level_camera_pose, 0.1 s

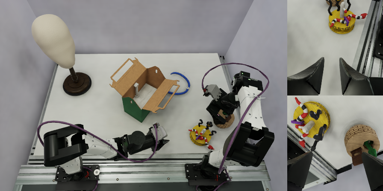R 371 802 392, -26 96 12, 60 6 80, 96. L 112 844 292, 90 21 38, 39 1 -92, 30. Camera 952, 1 85 53, 100 -1 0
R593701348474596512560506580096 L528711323590521538539501408030

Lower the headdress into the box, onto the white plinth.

R585700341478597500538509592093
